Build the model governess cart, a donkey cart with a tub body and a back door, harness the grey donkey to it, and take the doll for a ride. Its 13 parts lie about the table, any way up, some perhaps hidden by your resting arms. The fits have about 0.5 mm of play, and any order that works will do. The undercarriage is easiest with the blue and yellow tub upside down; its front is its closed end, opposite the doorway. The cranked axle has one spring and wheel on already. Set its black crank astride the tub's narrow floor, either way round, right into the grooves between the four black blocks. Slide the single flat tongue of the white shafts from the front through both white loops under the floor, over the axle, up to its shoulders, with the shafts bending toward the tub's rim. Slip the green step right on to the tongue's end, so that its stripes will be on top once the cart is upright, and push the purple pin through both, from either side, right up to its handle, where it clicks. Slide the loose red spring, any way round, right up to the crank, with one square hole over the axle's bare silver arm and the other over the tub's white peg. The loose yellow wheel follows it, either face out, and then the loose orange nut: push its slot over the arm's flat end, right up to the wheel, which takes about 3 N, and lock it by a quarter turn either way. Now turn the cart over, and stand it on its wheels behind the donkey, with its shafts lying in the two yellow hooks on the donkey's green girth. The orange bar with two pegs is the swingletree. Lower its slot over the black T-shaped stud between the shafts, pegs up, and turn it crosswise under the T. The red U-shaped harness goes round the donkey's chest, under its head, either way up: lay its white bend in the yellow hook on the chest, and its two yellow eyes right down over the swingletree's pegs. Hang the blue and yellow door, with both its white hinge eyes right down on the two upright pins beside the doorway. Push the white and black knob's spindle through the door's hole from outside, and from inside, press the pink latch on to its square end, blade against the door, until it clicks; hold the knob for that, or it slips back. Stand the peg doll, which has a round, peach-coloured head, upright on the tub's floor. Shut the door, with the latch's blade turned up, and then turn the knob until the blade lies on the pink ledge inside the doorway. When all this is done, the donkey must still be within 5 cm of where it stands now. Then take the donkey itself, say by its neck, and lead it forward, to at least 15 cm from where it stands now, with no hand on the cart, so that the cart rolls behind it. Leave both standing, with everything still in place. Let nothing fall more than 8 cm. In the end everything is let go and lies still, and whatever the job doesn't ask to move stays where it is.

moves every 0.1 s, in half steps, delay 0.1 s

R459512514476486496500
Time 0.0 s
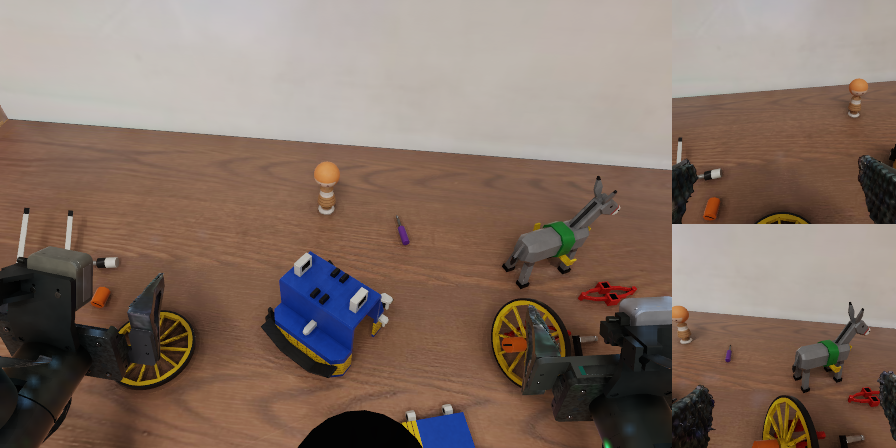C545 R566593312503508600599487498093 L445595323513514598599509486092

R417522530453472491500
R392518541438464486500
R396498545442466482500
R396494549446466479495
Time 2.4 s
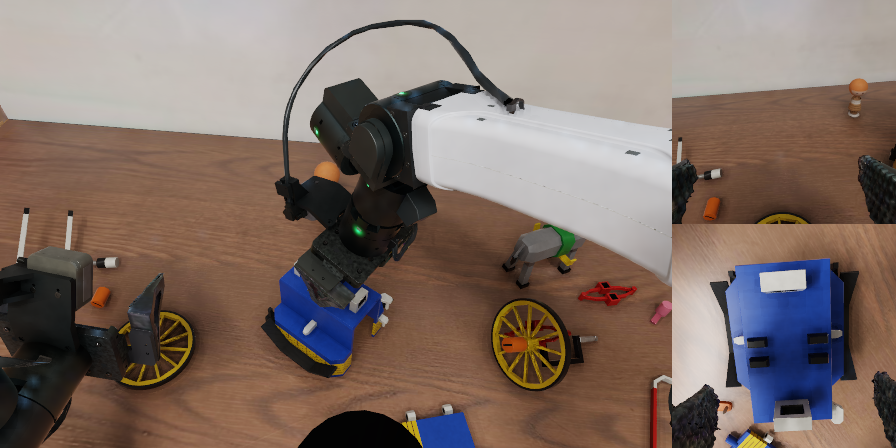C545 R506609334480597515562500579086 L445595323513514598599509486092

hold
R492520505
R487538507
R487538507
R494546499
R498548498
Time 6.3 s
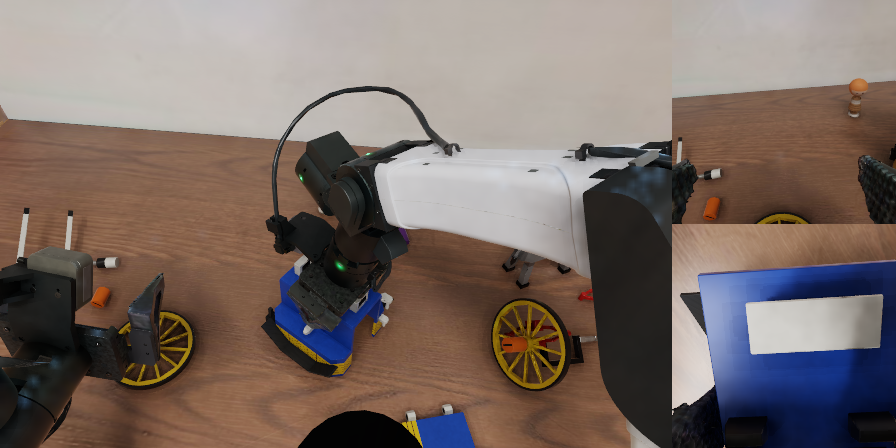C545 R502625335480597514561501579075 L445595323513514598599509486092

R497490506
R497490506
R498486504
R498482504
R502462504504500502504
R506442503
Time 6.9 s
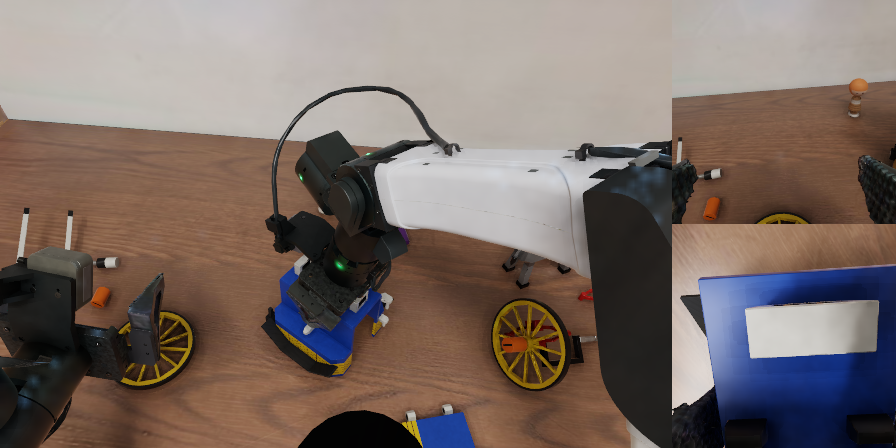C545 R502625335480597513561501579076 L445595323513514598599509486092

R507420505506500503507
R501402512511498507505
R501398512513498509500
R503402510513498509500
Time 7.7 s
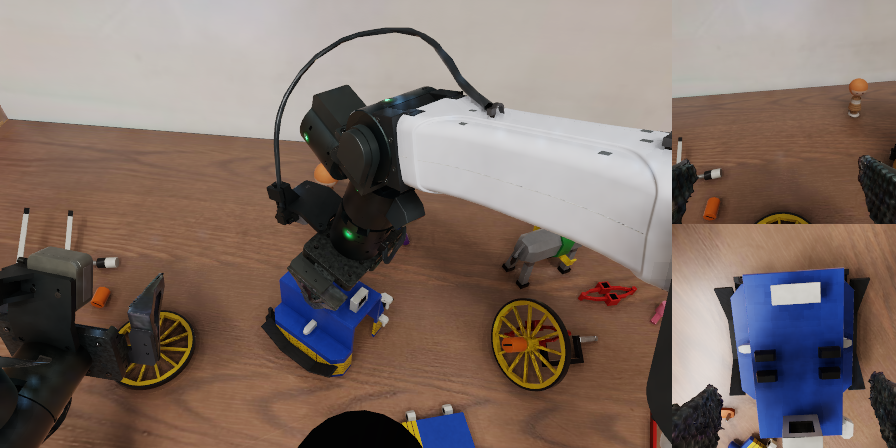C545 R504611334480597514561501579082 L445595323513514598599509486092

R499470506506498503500
R499470506506498503500
R499472506506498503500
R501478506504498504500
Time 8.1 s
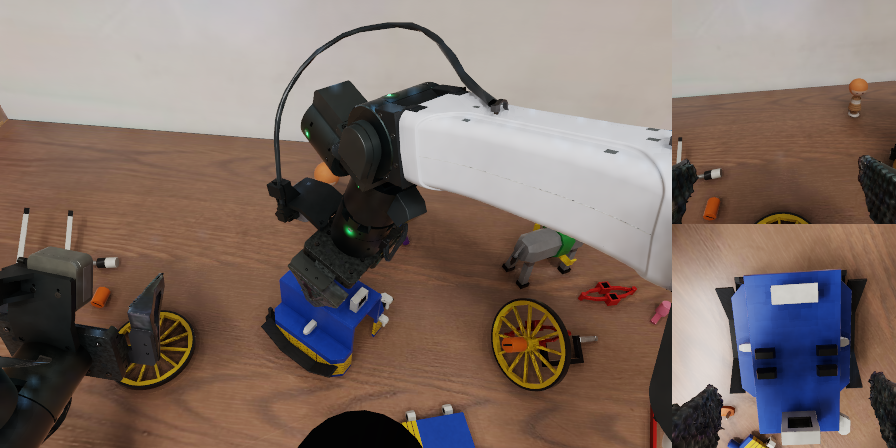C545 R504609335480597515561501579082 L445595323513514598599509486092

R500490502
hold
hold
hold
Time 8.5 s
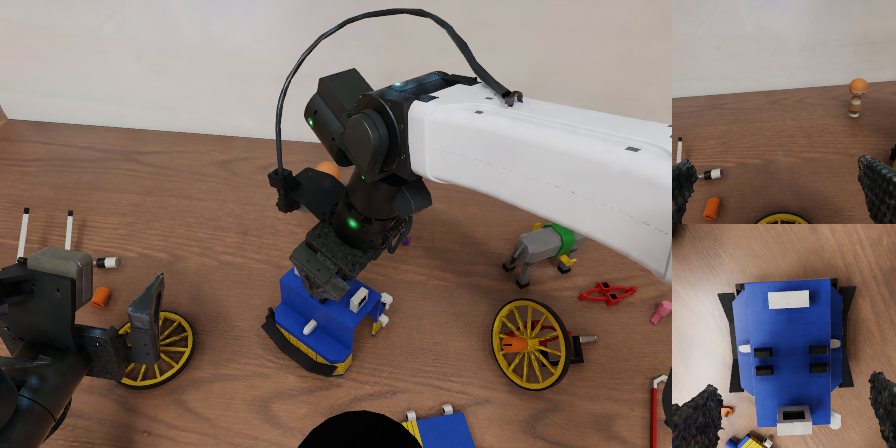C545 R504607335479596517560500580082 L445595323513514598599509486092

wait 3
R504508498
R506512495498502498500
R509518493496504496500
R509518493496504496500
R509518493496504496500
R509518493496504496500
R509518493496504496500
R509518493496504496500
R509518493496504496500
R508514495
R506510497
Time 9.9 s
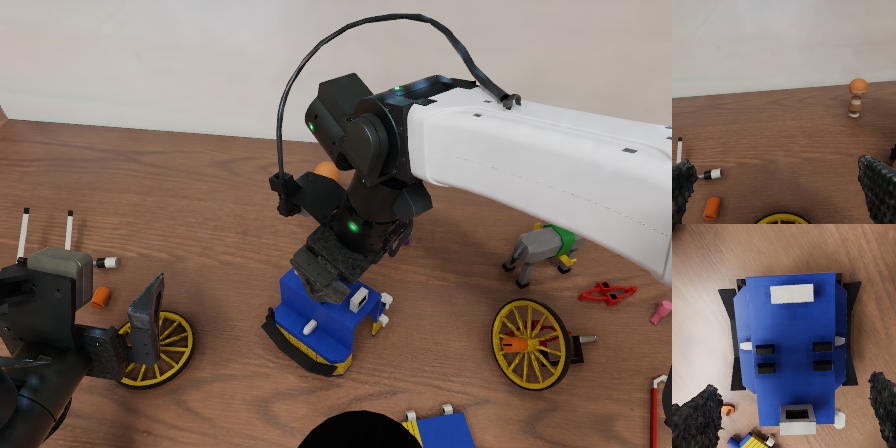C545 R504608334479597515561501579082 L445595323513514598599509486092

R504506500
R502504502
hold
hold
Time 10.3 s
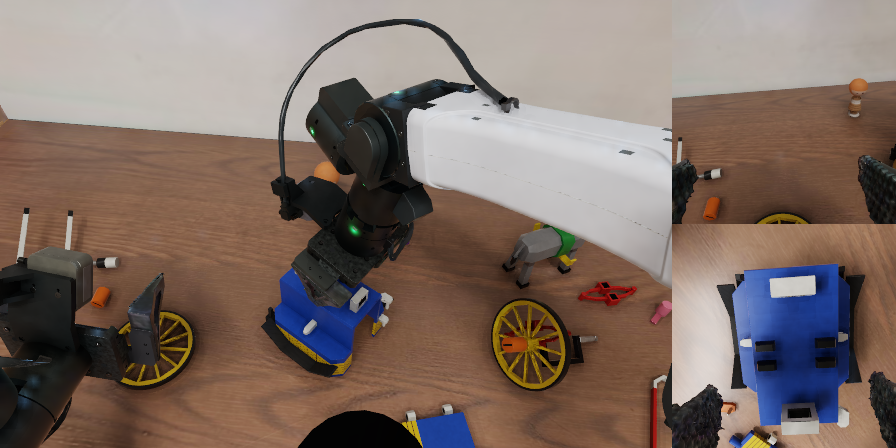C545 R505609334480597514562501579082 L445595323513514598599509486092

R495522507
R489540509
R492542503
R494550499496498496500
R492554499495498494500
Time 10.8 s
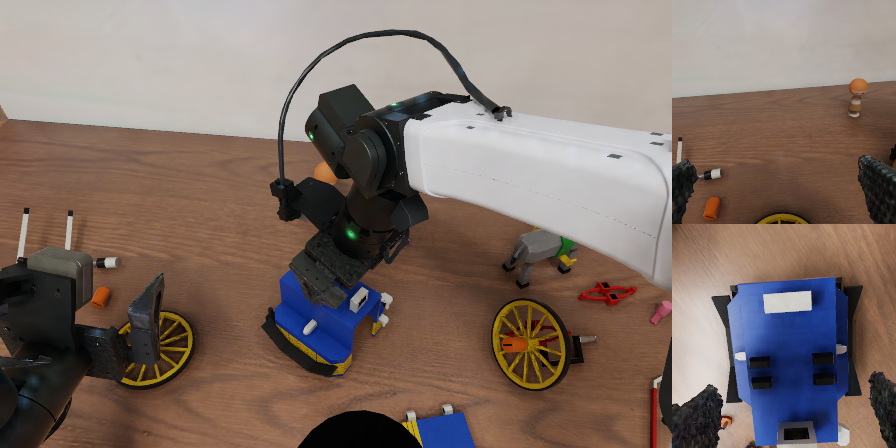C545 R503611336478596517562500579082 L445595323513514598599509486092

R492550497493498495500
R494548497493498495500
R494542497496498496500
R494540497496498496500
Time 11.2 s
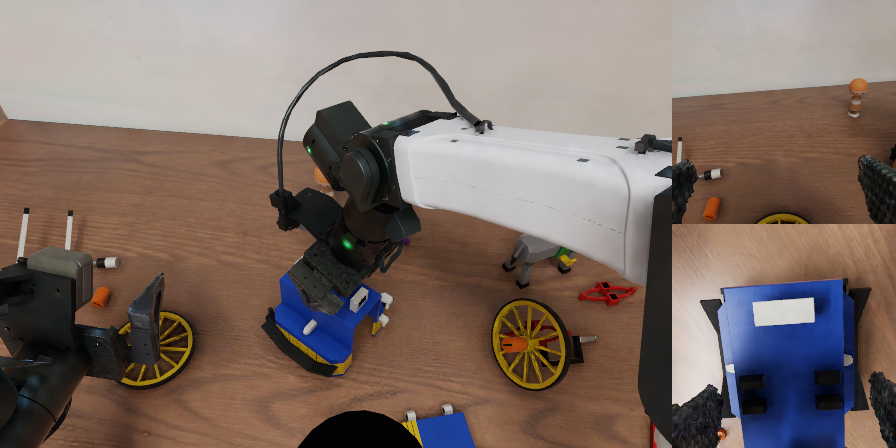C545 R503616337478596517562500578082 L445595323513514598599509486092

R495540494493498495500
R495538494493498495500
R494538497495498494500
R493534495496498496500
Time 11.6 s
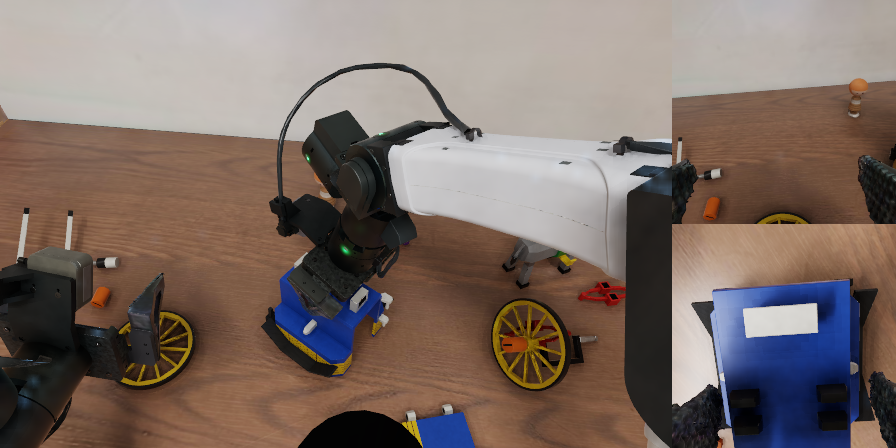C545 R503619337478596517562501578082 L445595323513514598599509486092

R495532494496498496500
R495528492495498494500
R495524492495498494500
R495522492496498496500
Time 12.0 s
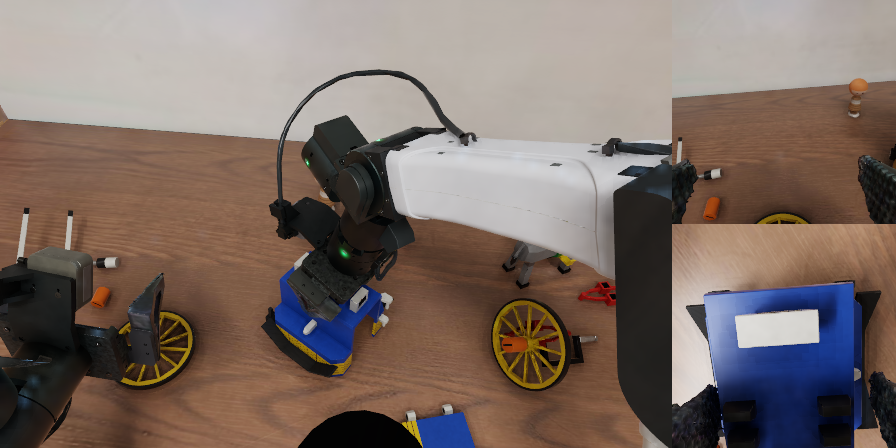C545 R502620338478596517562501578082 L445595323513514598599509486092

R495520492496498496500
R495520492496498496464
R495518492496498496464
R498512496498498496483
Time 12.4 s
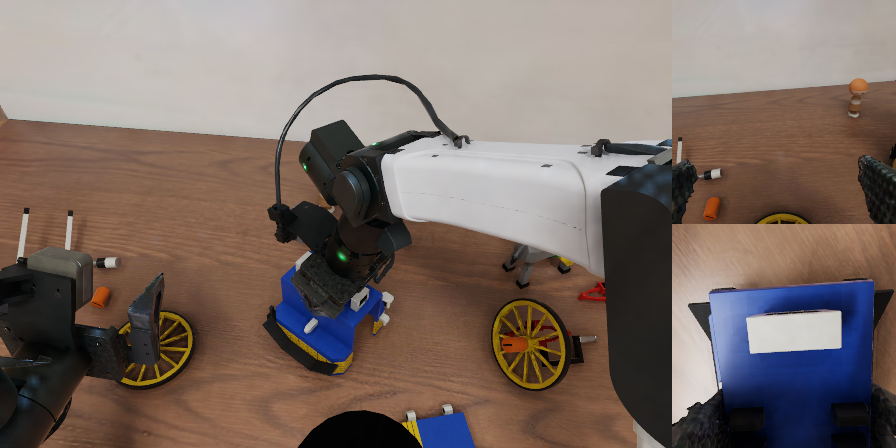C545 R502622337478596516562501578064 L445595323513514598599509486092

R500512496498498498483
R500510496498498498483
R500510496
R500510496
R500510496
R500510496
R500510496
R500510496
R500510496
R500510496
R500496496
R500482496
R514468497
R526454499500494500490
